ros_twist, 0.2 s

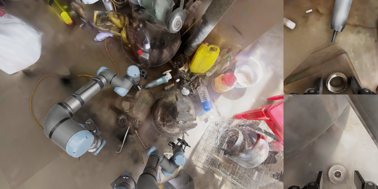R 517 -287 26, 23 8 -97, 34 -94 0, 54. L 536 290 236, 0 0 -100, 0 -100 0, 49. Camera 366 -6 1352, 14 18 -97, 79 -62 0

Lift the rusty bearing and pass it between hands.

right_twist: {linear: {x: 0.000, y: 0.000, z: 0.000}, angular: {x: 0.00, y: 0.00, z: 0.00}}
right_gripper: {position: 0.014}
left_twist: {linear: {x: -0.002, y: -0.001, z: -0.001}, angular: {x: 0.00, y: 0.01, z: 0.00}}
left_gripper: {position: 0.048}
